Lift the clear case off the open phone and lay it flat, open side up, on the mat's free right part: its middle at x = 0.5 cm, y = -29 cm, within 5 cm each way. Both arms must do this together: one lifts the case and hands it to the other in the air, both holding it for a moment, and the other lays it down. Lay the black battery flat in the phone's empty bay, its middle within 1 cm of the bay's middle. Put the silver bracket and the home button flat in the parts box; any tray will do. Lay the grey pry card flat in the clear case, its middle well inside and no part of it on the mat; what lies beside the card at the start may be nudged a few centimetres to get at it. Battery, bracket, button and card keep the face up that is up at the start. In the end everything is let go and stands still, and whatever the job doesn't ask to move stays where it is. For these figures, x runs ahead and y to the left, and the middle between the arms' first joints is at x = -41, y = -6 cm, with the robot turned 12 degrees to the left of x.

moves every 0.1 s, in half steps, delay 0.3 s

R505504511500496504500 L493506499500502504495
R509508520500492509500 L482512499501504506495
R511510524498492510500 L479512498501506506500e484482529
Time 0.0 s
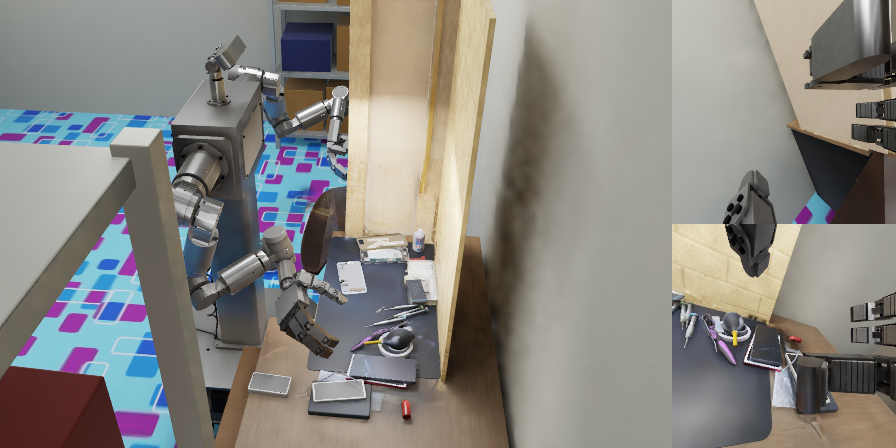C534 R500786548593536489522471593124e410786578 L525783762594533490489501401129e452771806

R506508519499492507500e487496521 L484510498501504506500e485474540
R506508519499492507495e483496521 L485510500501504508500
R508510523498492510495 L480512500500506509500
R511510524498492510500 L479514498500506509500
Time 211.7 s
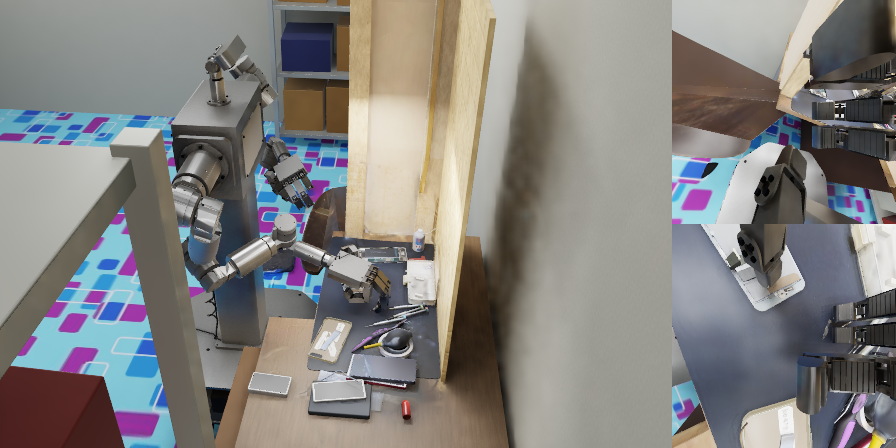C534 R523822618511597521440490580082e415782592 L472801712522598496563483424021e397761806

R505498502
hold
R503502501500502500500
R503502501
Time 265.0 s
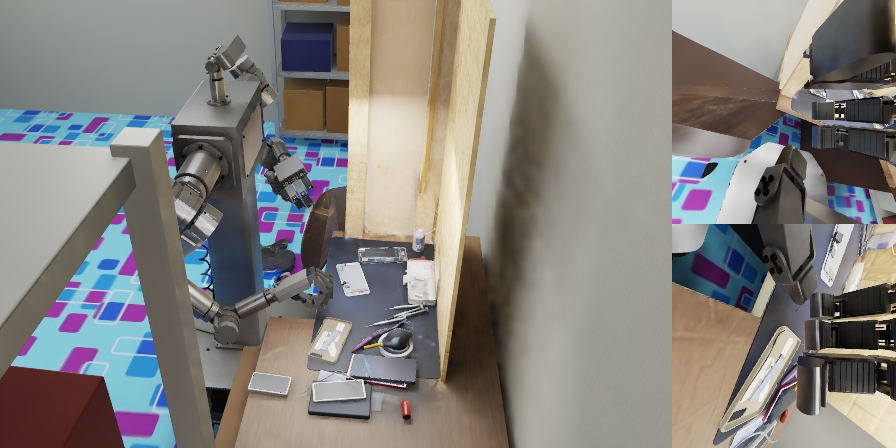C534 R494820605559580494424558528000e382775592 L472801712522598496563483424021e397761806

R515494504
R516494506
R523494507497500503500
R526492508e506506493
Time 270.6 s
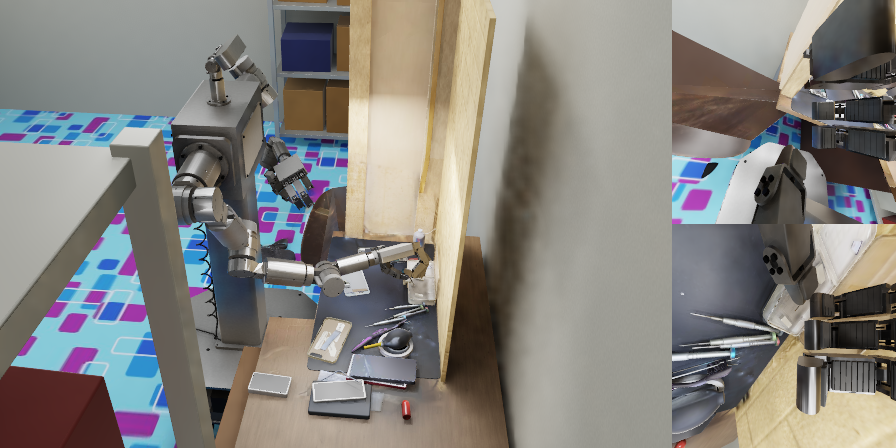C534 R562814624539588474411543514000e438773596 L472801712522598496563483424021e397761806

R509500500
R507500501
R505502502e510500489
R504502500e510502487
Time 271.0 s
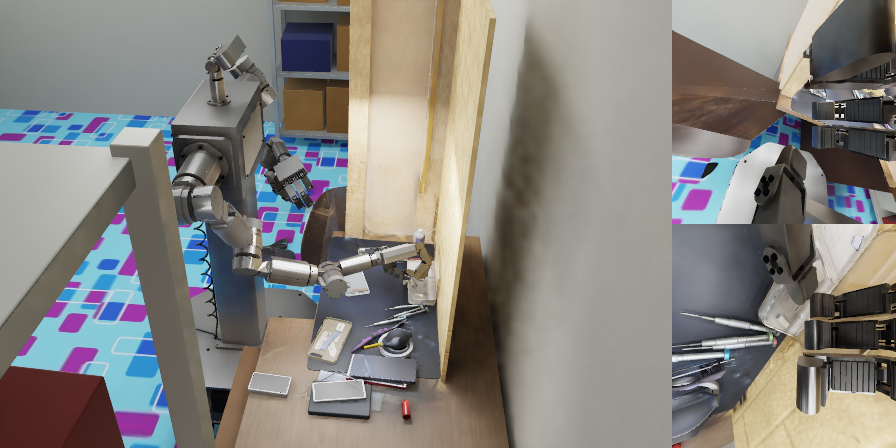C534 R564814625539588474411543514000e441771595 L472801712522598496563483424021e397761806

R504502500
R504502500
R504502500
R504502500
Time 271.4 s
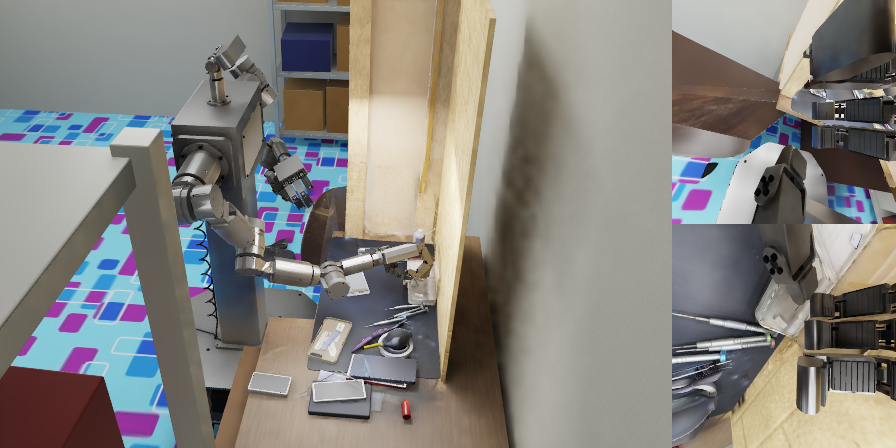C534 R565815625539589475411543514000e443771594 L472801712522598496563483424021e397761806

R506500499
R506500499
R504500500
R504502500
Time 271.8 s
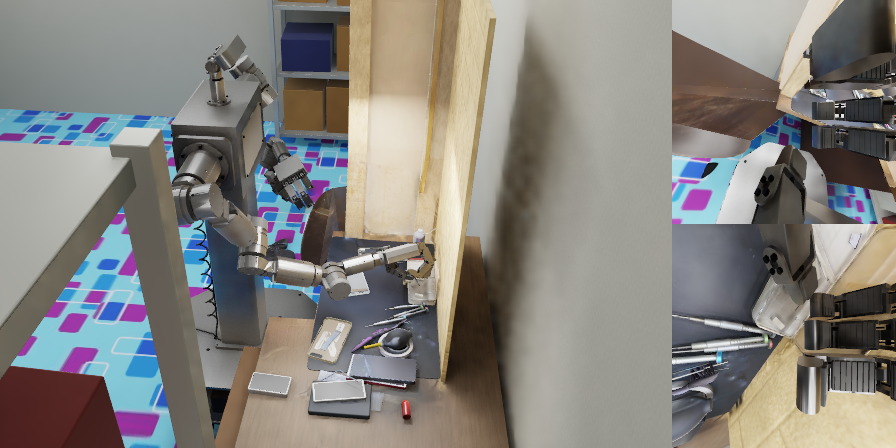C534 R566815626539588475411543514000e445769594 L472801712522598496563483424021e397761806

R504502500
R504502500
hold
Re500504491
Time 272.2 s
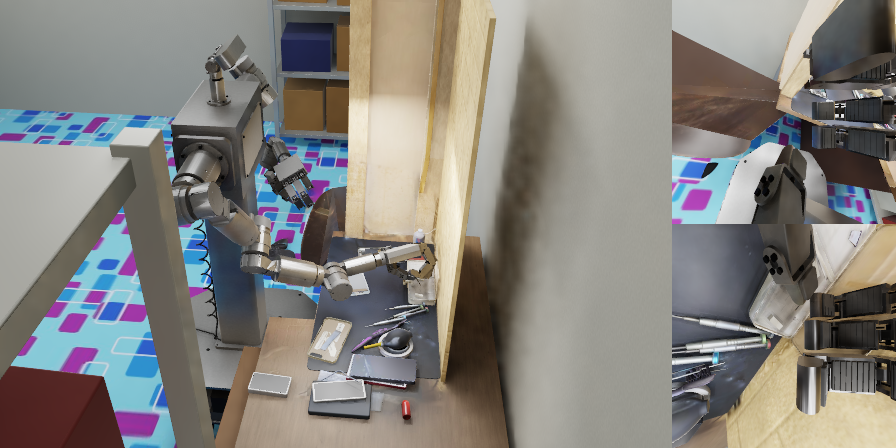C534 R567815626539588475411543514000e447768594 L472801712522598496563483424021e397761806

hold
hold
hold
hold
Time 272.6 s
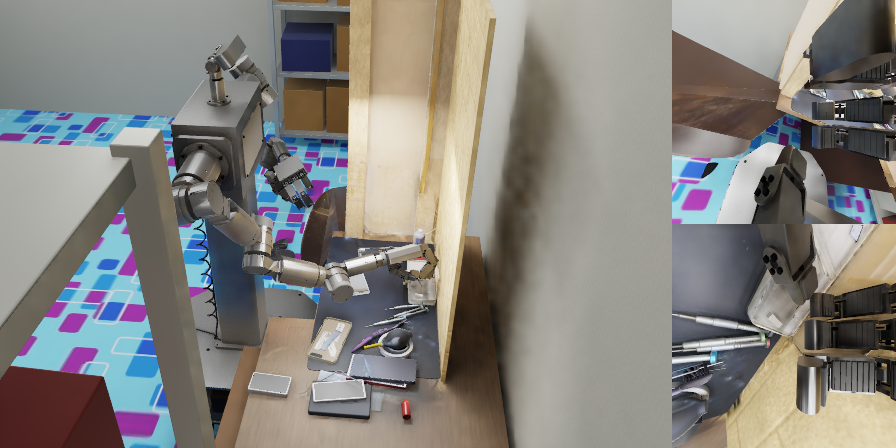C534 R568815625539588474411544514000e449768593 L472801712522598496563483424021e397761806

hold
hold
hold
R502502499
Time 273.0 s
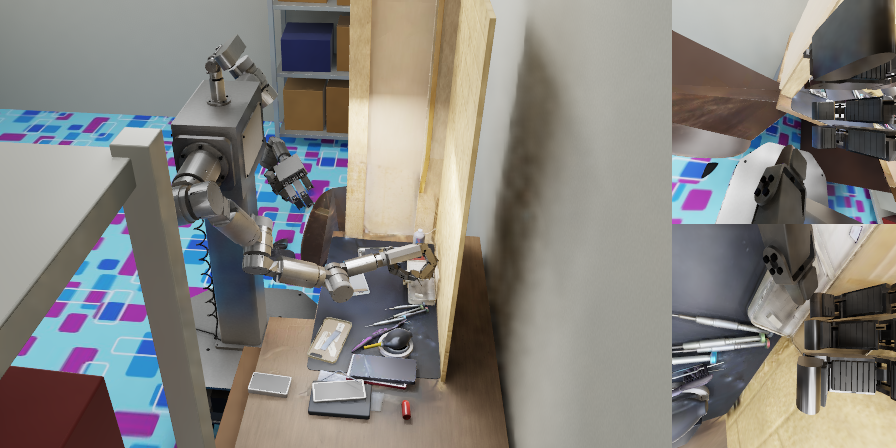C534 R568815625539588475411544514000e449768593 L472801712522598496563483424021e397761806

R502504499
R504502498
R504504498
R502504499
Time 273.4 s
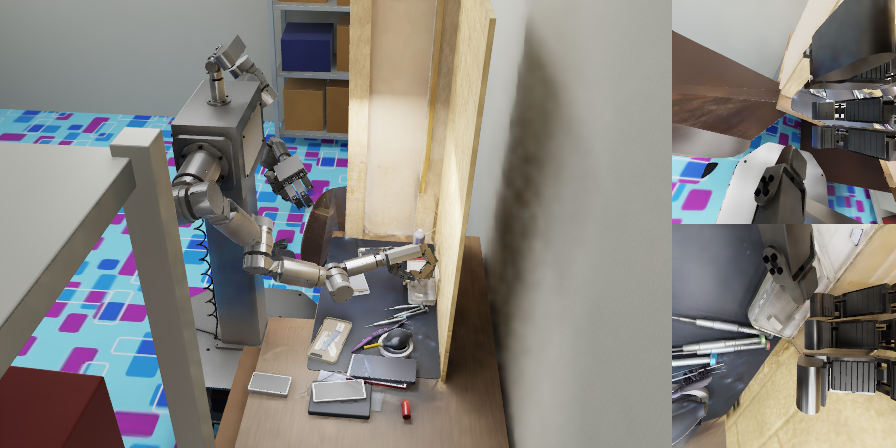C534 R568816626539588475411543514000e449768592 L472801712522598496563483424021e397761806

hold
R502502499
R504504498
R504504498
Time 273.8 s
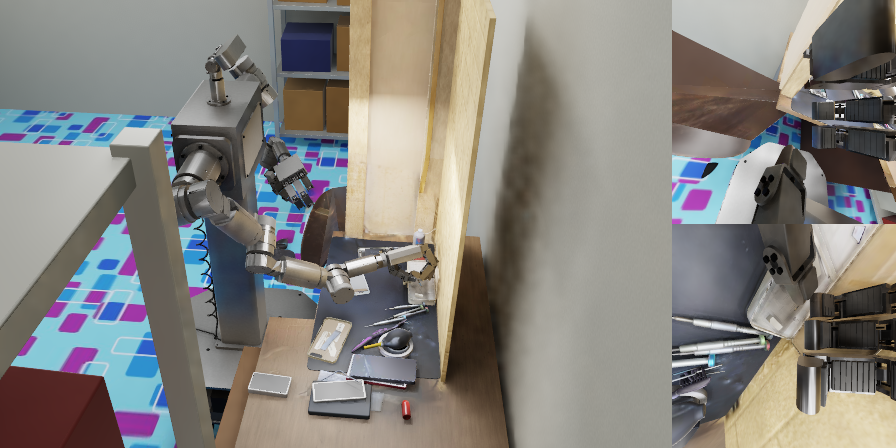C534 R568817625539588475411543514000e451767592 L472801712522598496563483424021e397761806

R504504498
R504504498
Re504496500
R502502499e499498503
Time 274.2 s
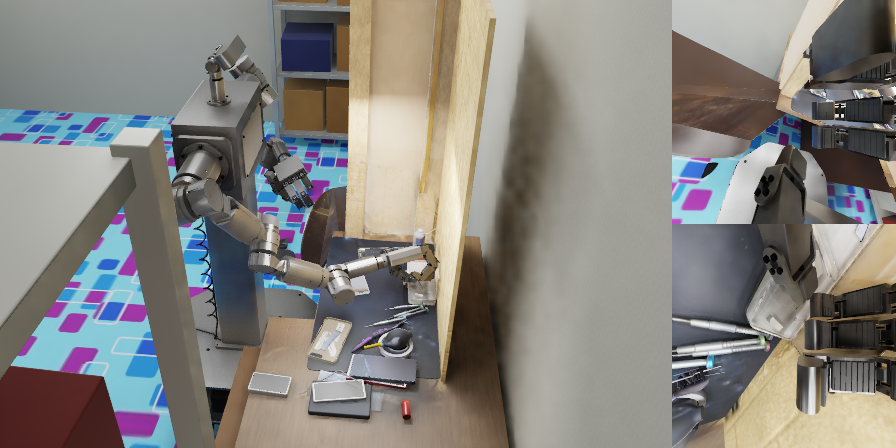C534 R569817625539588474411543514000e454765591 L472801712522598496563483424021e397761806

R500504500e504496500
R500504500e506494499
Re504494500
R502504499
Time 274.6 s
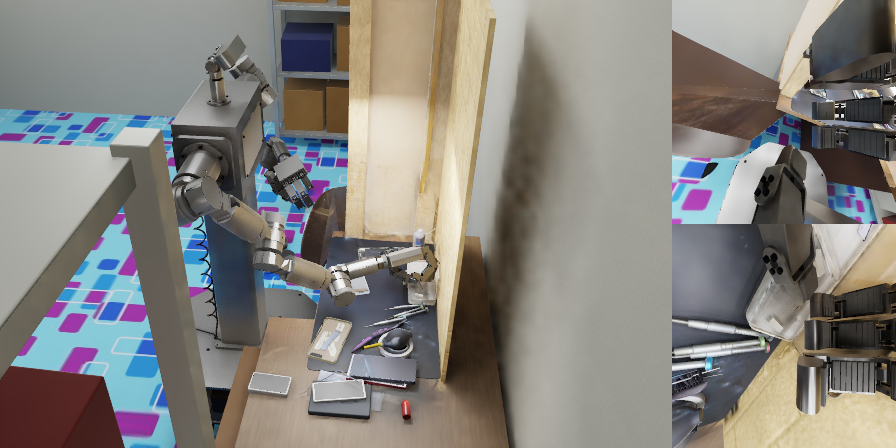C534 R569818625539589474411543514000e457763589 L472801712522598496563483424021e397761806

R502502499499500503500
hold
hold
hold
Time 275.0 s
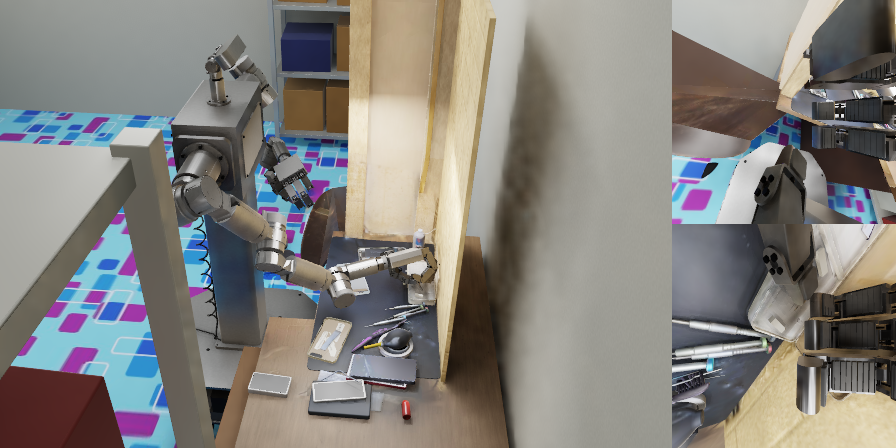C534 R569819625538589475411543514000e458762588 L472801712522598496563483424021e397761806

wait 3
R496504500
R494508501
R495504502500500500514
R496500502500500500507
R496500502500500500505
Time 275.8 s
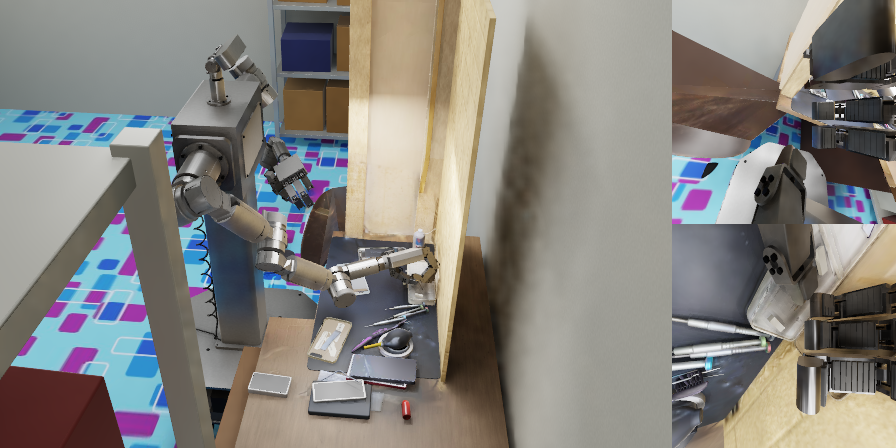C534 R569819625538589474410542514000e458762588 L472801712522598496563483424021e397761806

R494500501500500500505
R492502501501500497509
R492498501500498500508
R492496501499500503505e444532532
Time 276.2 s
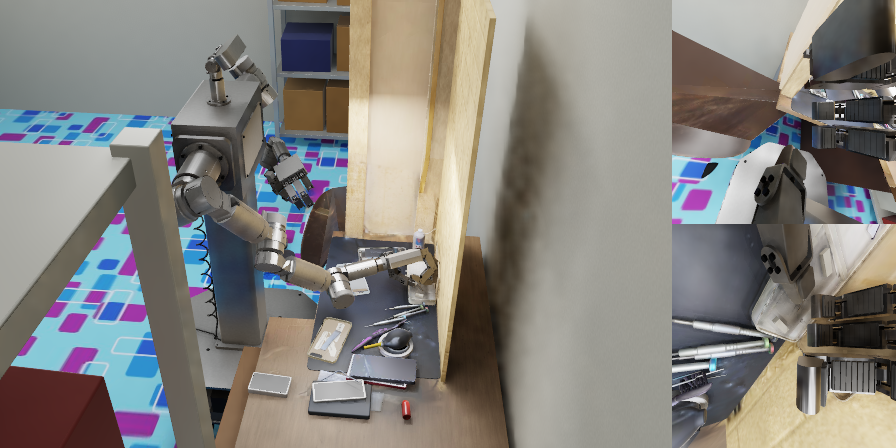C534 R568820625539588474411543514005e457763589 L472801712522598496563483424021e397761806

R484498503499500503509e454522525
R482494504500500500507
R479484503497500499513
R475478502498500501511
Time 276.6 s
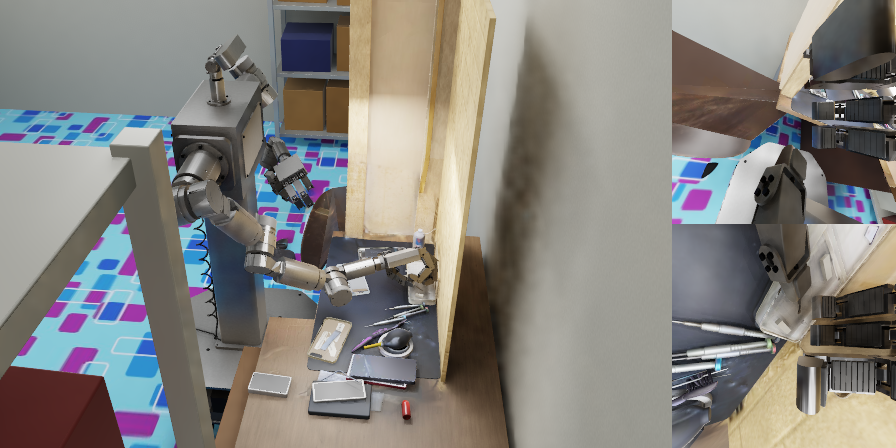C534 R566819625538589475411542514014e449768592 L472801712522598496563483424021e397761806

R471466504500500500525
R468458508501500502522
R480476505499500503509
R493498499
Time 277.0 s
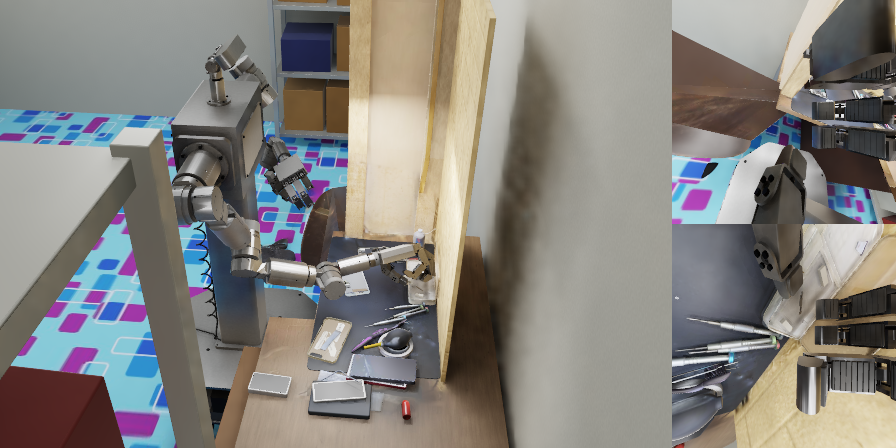C534 R562816625538589474411543514028e440772595 L472801712522598496563483424021e397761806

hold
hold
hold
hold
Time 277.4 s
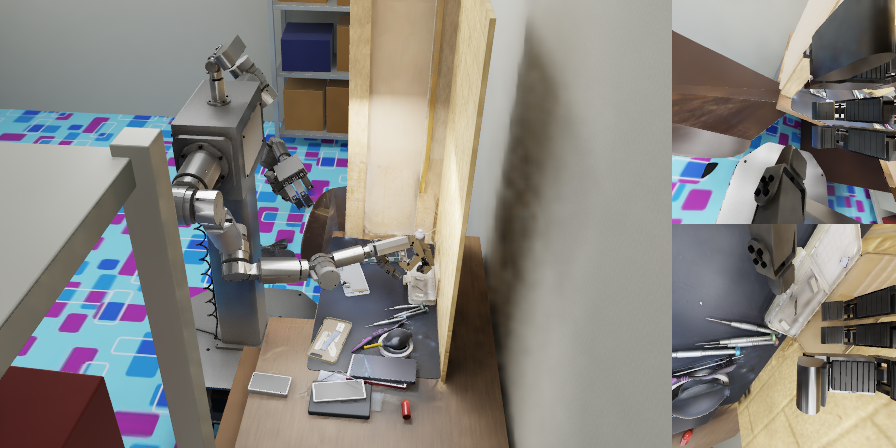C534 R558810627538589474410542513048e433776595 L472801712522598496563483424021e397761806

R488500499505502502507
R478500499511504504507
R475500498511504506500
R475500498511502506510
R473502499512502508510
R471502498512504508505
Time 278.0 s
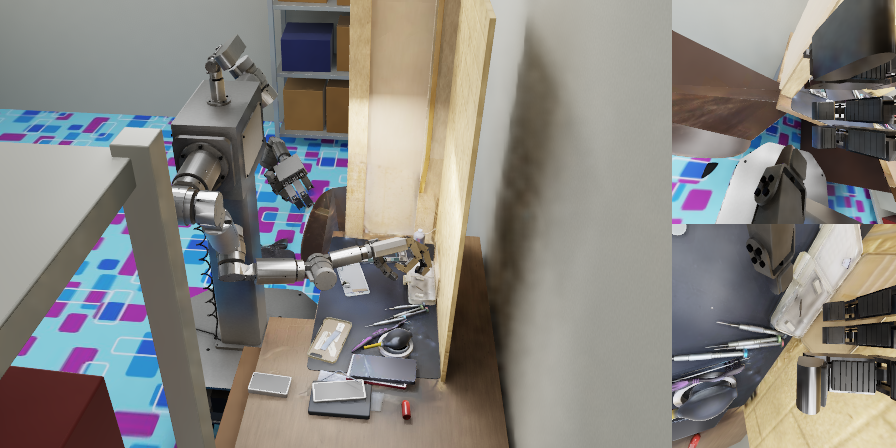C534 R555810626535591478410539517053e430777595 L472801712522598496563483424021e397761806

R471500498513504505500
R482502499509502505500
R481502497507502506511
R475500498511502506511
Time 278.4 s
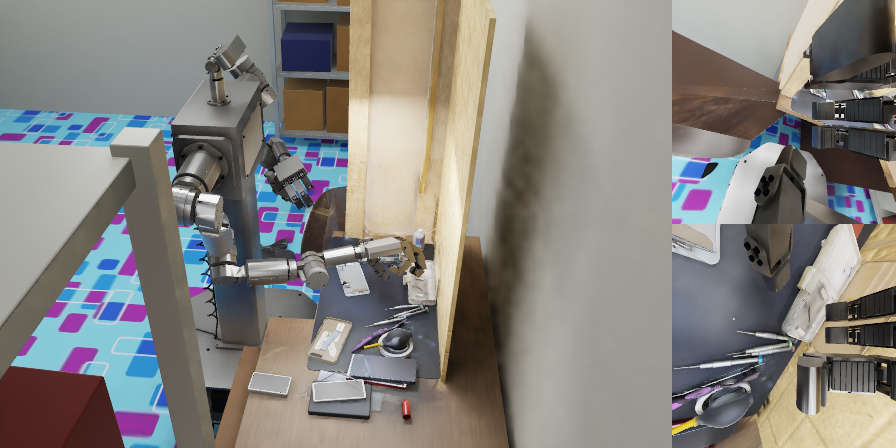C534 R550810626531594486408533523061e424779595 L472801712522598496563483424021e397761806

R473502499511502506505
R472502497511504506500
R475500498511504506500
R476502500510502507509
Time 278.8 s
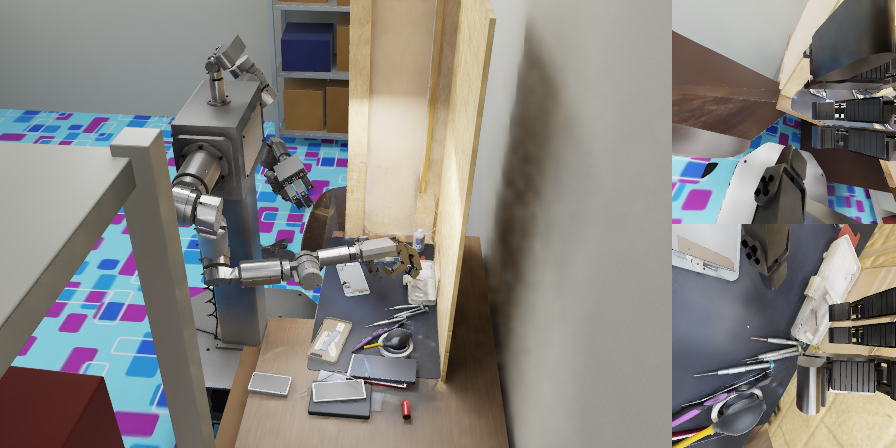C534 R545810625527596493408528526070e419780594 L472801712522598496563483424021e397761806

R475502502510502507509
R473502503511502506505
R470504502511502506500
R472504501511502504500
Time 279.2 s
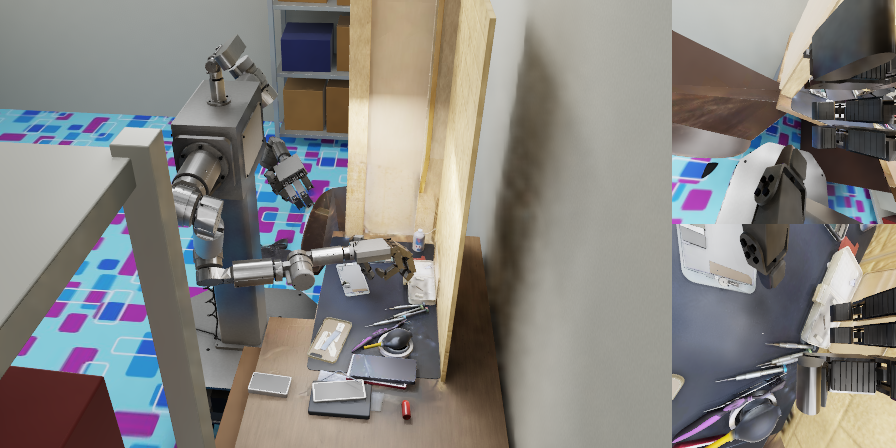C534 R540810625522598500407521530076e414780595 L472801712522598496563483424021e397761806

R481502502506502504500
R482504504506502504500
R477504508508502503500
R474506510507502506500
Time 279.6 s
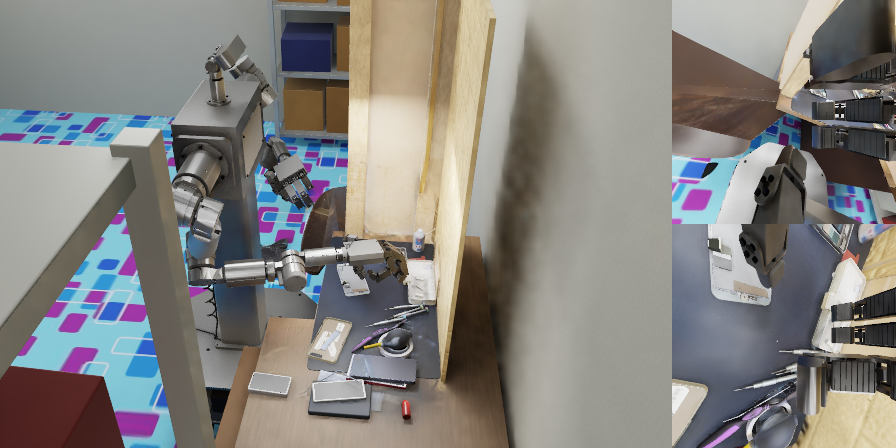C534 R534811626518598507407515533078e409780595 L472801712522598496563483424021e397761806

R474504510509502505500
R473506508508502503500
R475506507506502504500
R477504508506502504500
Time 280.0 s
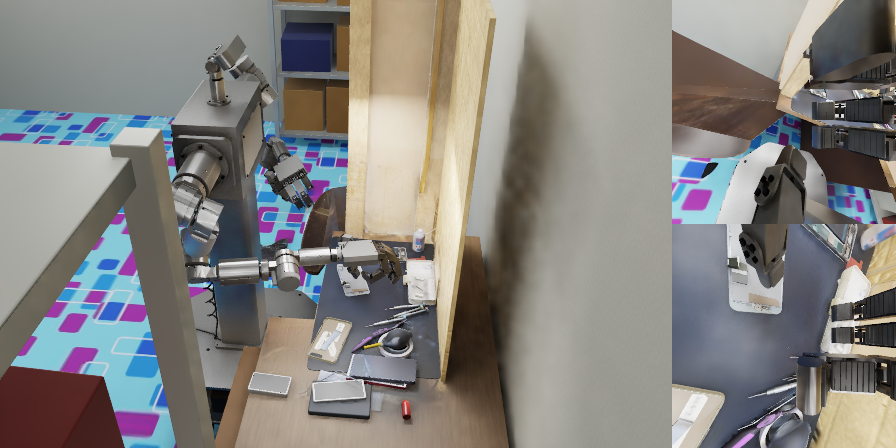C534 R529812627515598512407510535078e404779597 L472801712522598496563483424021e397761806

R477504508508502503500
R475506509509502505500
R475506509507502506500
R475506509506502504500
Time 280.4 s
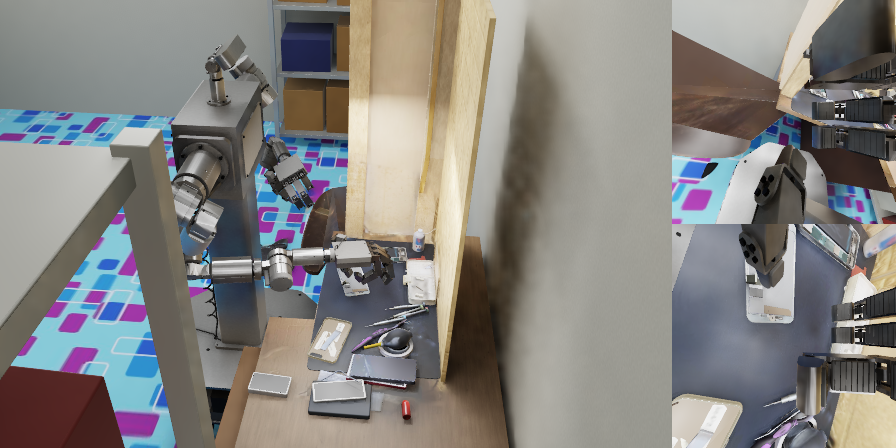C534 R523813629513598517407506537078e400778598 L472801712522598496563483424021e397761806

R475506509508502503500
R475506509508502503500
R477506508506502504500
R481504506
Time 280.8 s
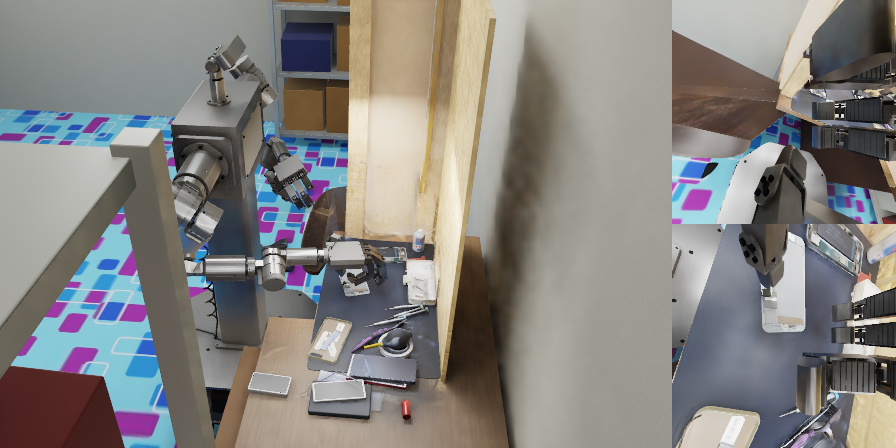C534 R518814631510597522408501538078e395776600 L472801712522598496563483424021e397761806

R483506506505500502500
R485506505505500502500
R488504503503502503500
R489504505
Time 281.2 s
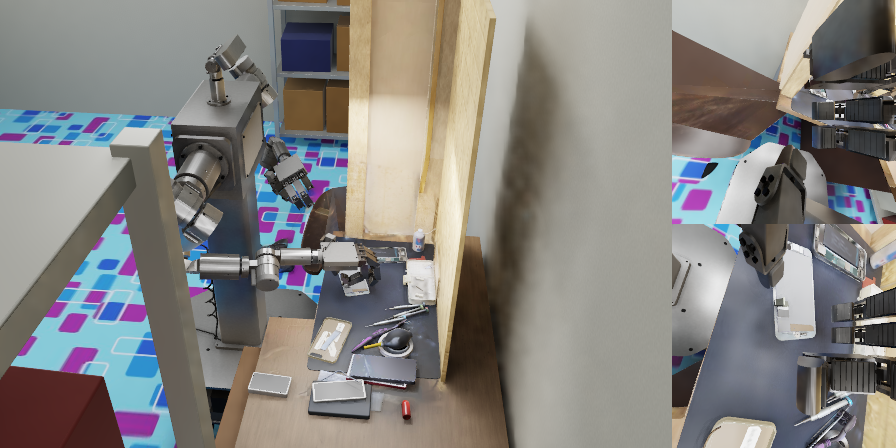C534 R514815632508596527408497539078e391775601 L472801712522598496563483424021e397761806

R489504505503500501500
R491504504503500503500
R490504502
R492504501503502501500
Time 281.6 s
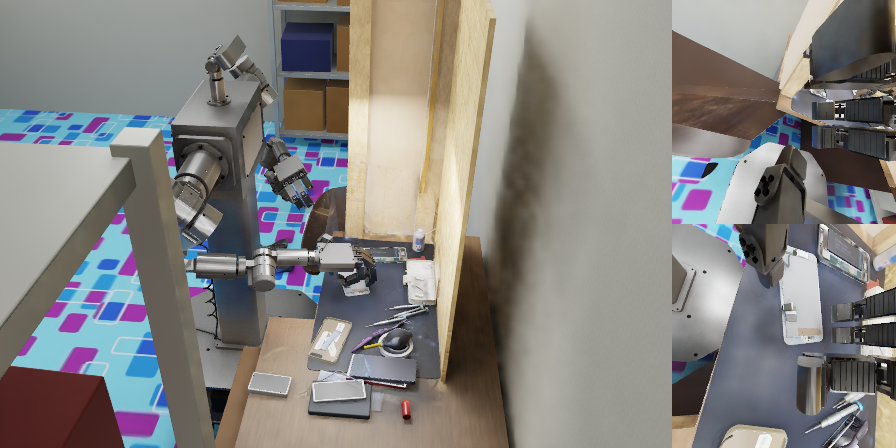C534 R511816633507596529409495540078e389774601 L472801712522598496563483424021e397761806

R493504503
R493502503
R495502502503500501500
R496502502
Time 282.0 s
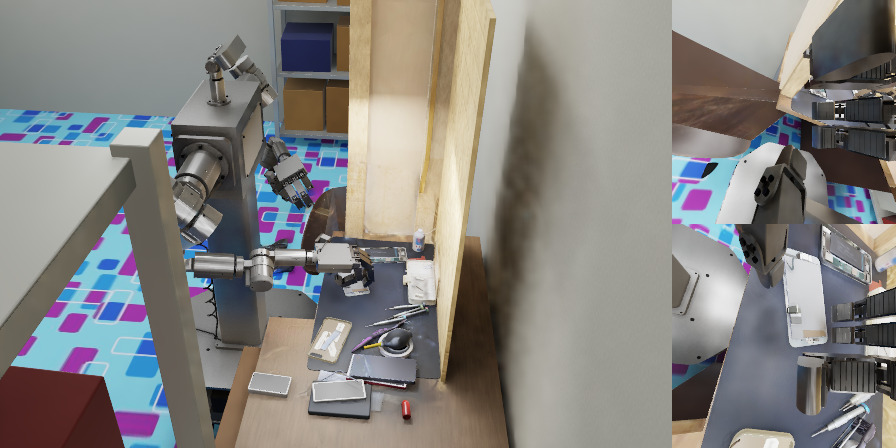C534 R509817634506595531409493541078e388774602 L472801712522598496563483424021e397761806

R496502502
hold
R498502501
R496504502
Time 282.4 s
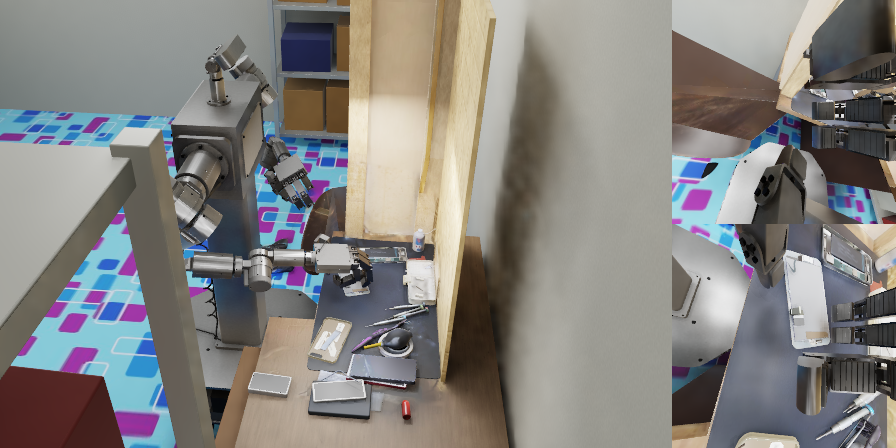C534 R508817634506595532409492541078e387773602 L472801712522598496563483424021e397761806

R496504502503500501500
R498504501
R496504502
R496504502
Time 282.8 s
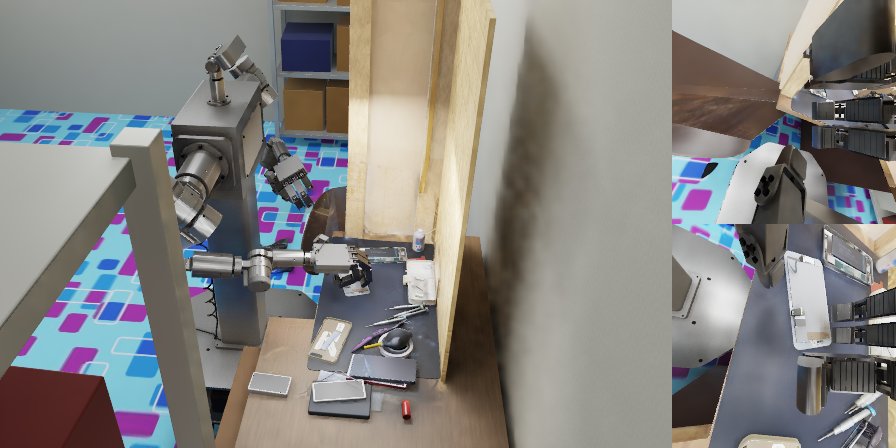C534 R508817634506594532409492541078e387773602 L472801712522598496563483424021e397761806

R498504501
R496504502e497494508
R496504502e497494508
R498504496498500501500
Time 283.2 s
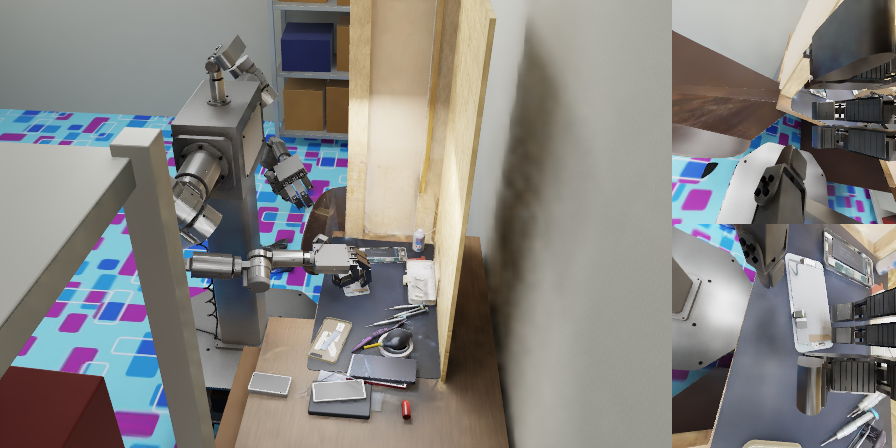C534 R507818635506594533409491541078e387773602 L472801712522598496563483424021e397761806

hold
hold
hold
hold
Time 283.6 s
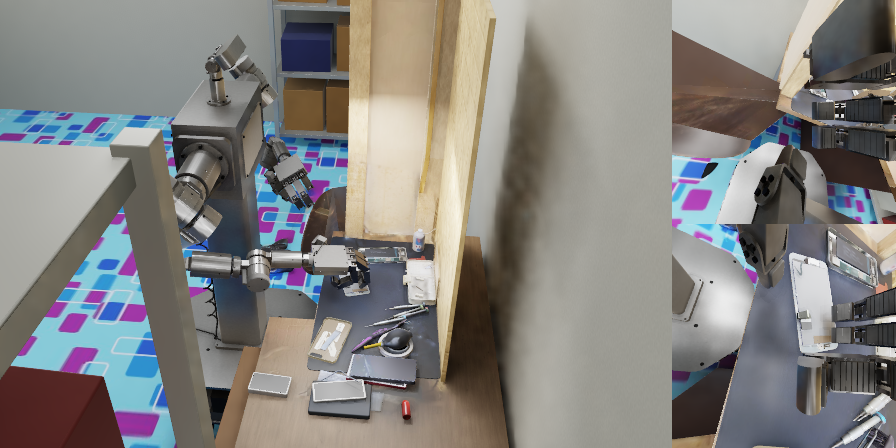C534 R506819635505594534409490540078e386773602 L472801712522598496563483424021e397761806

R501502502
R499502503
R499502503
R500504504
R499504503
R500504500
R500504500
R499506503
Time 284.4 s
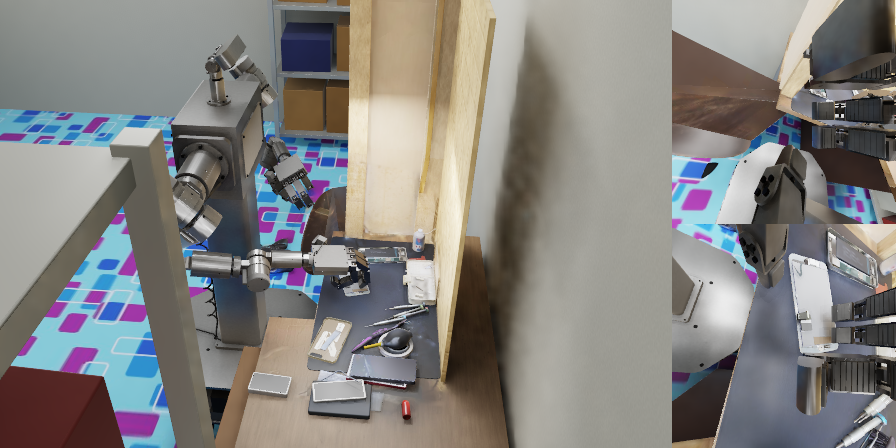C534 R506819636505594534409490540078e386772603 L472801712522598496563483424021e397761806

R501506502
R500506500
R500506500
hold
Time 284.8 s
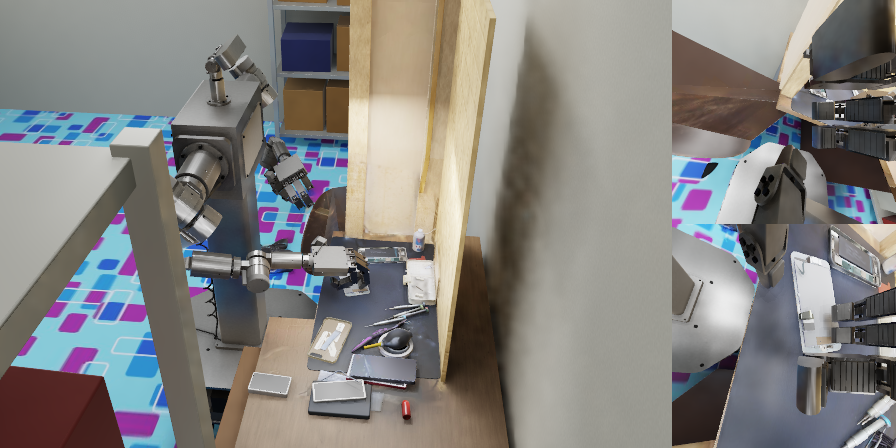C534 R506820636505594534409490540078e386772603 L472801712522598496563483424021e397761806

hold
R501504502
R499506503
R500504500
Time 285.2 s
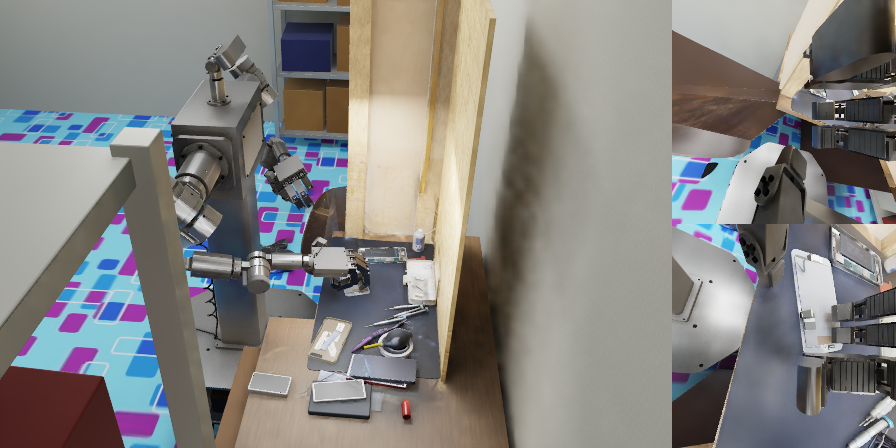C534 R506821636505594534409490540078e387773603 L472801712522598496563483424021e397761806

R500500500
R500500500
hold
hold
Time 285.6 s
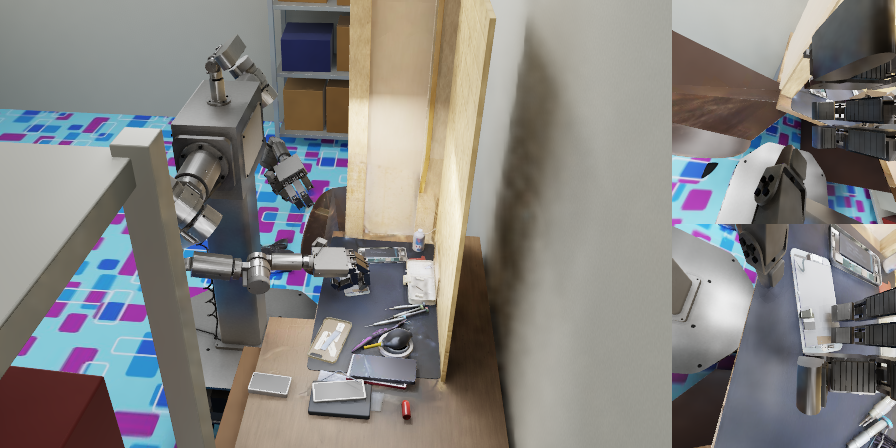C534 R507821636506594534409491541078e387773603 L472801712522598496563483424021e397761806

R500500496
R499500492
R499500492
R499502492
R499500492
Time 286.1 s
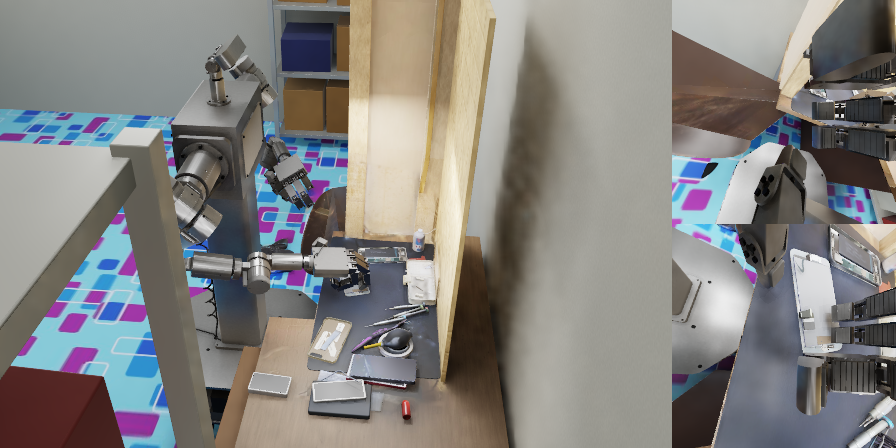C534 R507821636506594535409490540078e387773602 L472801712522598496563483424021e397761806

R499502492
R499502494
hold
R498504496
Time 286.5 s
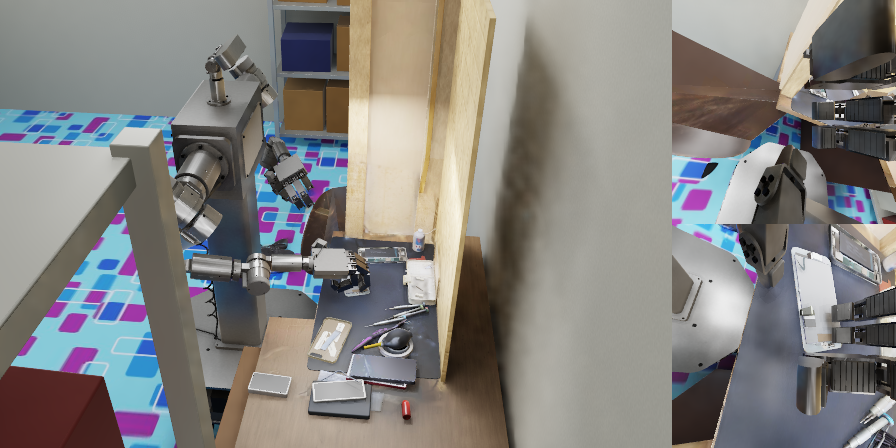C534 R506821634505593535409490540078e386773601 L472801712522598496563483424021e397761806

R499504494
R499502494
R499500494
R498504496
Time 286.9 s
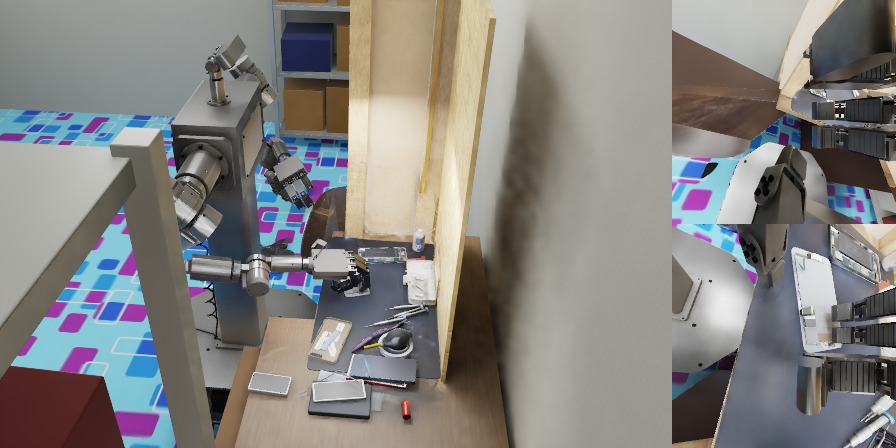C534 R506821634506593536409490540078e386774600 L472801712522598496563483424021e397761806

R498506495
R499502494
R499502494
R498502495
